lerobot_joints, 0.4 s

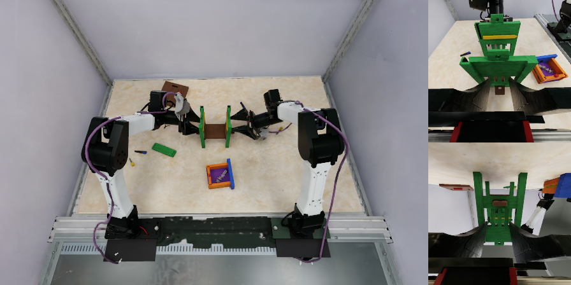R joints 9 120 79 -31 -59 108, 396 -77 106, 0 87 -49, -100 0 0, 53. L joints -13 116 70 3 75 43, 392 58 107, -2 -99 -17, -100 2 0, 44. Camera -108 -19 862, 48 3 -88, 0 -100 -3
{"right_j1.pos": 9.3, "right_j2.pos": 120.3, "right_j3.pos": 78.6, "right_j4.pos": -31.3, "right_j5.pos": -58.7, "right_j6.pos": 108.2, "right_grip.pos": 61, "left_j1.pos": -12.8, "left_j2.pos": 116.3, "left_j3.pos": 69.9, "left_j4.pos": 3.1, "left_j5.pos": 74.5, "left_j6.pos": 43.3, "left_grip.pos": 50}

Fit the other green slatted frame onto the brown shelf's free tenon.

{"right_j1.pos": 5.0, "right_j2.pos": 117.7, "right_j3.pos": 81.3, "right_j4.pos": -43.1, "right_j5.pos": -59.8, "right_j6.pos": 100.5, "right_grip.pos": 60, "left_j1.pos": -12.6, "left_j2.pos": 116.3, "left_j3.pos": 69.9, "left_j4.pos": 2.7, "left_j5.pos": 74.7, "left_j6.pos": 43.4, "left_grip.pos": 65}
